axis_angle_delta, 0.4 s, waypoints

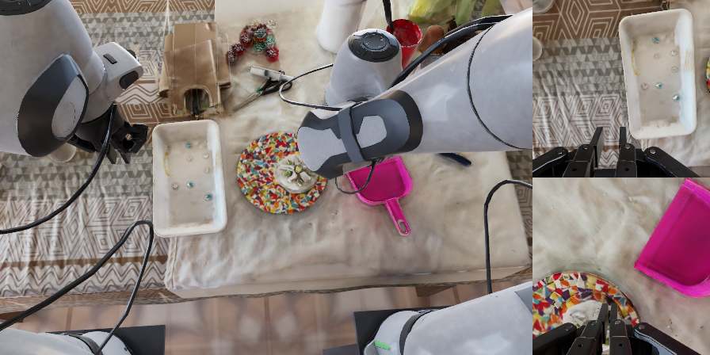R 391 -173 80, 3 2 -100, -75 -66 -3, 6. L 346 221 206, 0 1 -100, -5 -100 -1, 21. Camera -3 -2 863, 41 -5 -91, -6 -100 2

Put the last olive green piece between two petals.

right position: 1.9 3.3 -0.8; rotation: -0.09 0.14 0.99 11.4; gripper: 0.0
left position: 0.0 0.0 0.0; gripper: 2.1
